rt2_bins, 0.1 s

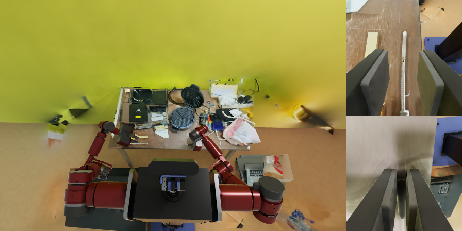R 439 -155 17, 2 14 -99, -100 10 0, 8. L 443 286 78, 0 -64 -76, -100 0 0, 24. Camera -125 0 1342, 53 1 -85, 2 -100 0

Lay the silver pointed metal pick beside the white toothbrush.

0 128 128 139 128 128 128 255 129 113 132 130 128 126 176
